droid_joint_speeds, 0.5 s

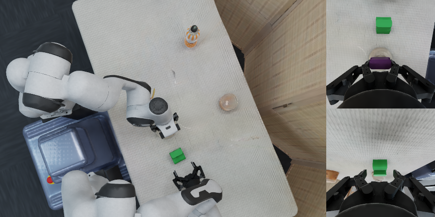R joints -12 21 -12 -130 47 114 -19, 436 -301 72, -8 70 -71, -100 -10 1, 85. L joints -28 15 -9 -135 -17 157 19, 430 -82 88, 2 -20 -98, -99 -10 0, 59. Camera 393 -141 1495, 4 10 -99, 93 -37 0

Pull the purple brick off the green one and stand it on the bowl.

[0.00, 0.00, 0.00, 0.00, 0.00, 0.00, -0.01, 0.01, 0.00, 0.03, 0.00, 0.00, -0.01, 0.02, 0.01, 0.70]
